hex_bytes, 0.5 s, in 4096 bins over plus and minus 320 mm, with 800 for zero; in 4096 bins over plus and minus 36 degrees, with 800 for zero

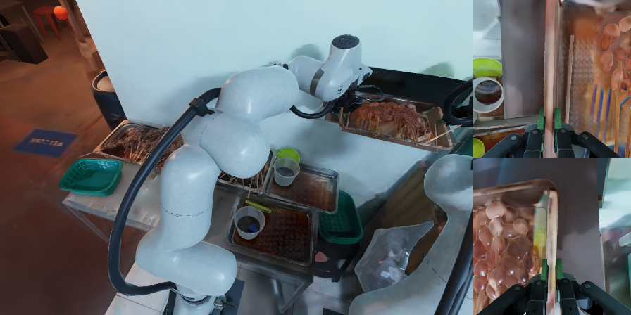R 768 575 681, -15 85 51, 91 31 -26, 12. L 410 581 736, 34 91 23, 92 -26 -31, 13. Camera 1055, 0 75 66, 100 0 0

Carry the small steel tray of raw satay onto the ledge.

8027FC8018057F47FFFFF8008037FE7FB8027ECFFF
